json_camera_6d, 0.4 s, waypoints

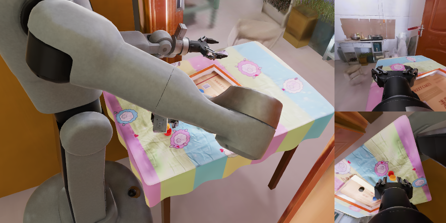R -3 57 1113, 5 36 93, -99 -6 8, 45. L 246 -275 1323, 93 0 36, 26 71 -65, 102. Camera 896, 0 -67 -74
{"right": {"position": [-0.003, 0.057, 1.113], "rotation": [-0.088, 0.932, -0.350, -0.995, -0.063, 0.082], "gripper": 0.045}, "left": {"position": [0.246, -0.275, 1.323], "rotation": [0.259, -0.700, -0.665, 0.256, 0.714, -0.652], "gripper": 0.102}}

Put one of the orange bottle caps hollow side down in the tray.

{"right": {"position": [-0.005, 0.057, 1.115], "rotation": [-0.085, 0.933, -0.349, -0.995, -0.061, 0.077], "gripper": 0.017}, "left": {"position": [0.246, -0.275, 1.323], "rotation": [0.259, -0.700, -0.665, 0.256, 0.714, -0.652], "gripper": 0.102}}
